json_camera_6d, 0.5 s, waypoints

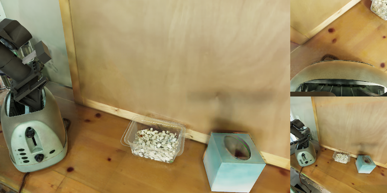R -351 14 621, 39 58 72, 48 54 -69, 72. Camera 540, 4 -82 -56
{"arm": {"position": [-0.351, 0.014, 0.621], "rotation": [0.790, -0.609, 0.068, 0.476, 0.540, -0.694], "gripper": 0.072}}

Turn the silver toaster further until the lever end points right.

{"arm": {"position": [-0.349, 0.009, 0.624], "rotation": [0.695, -0.707, 0.135, 0.629, 0.505, -0.591], "gripper": 0.072}}
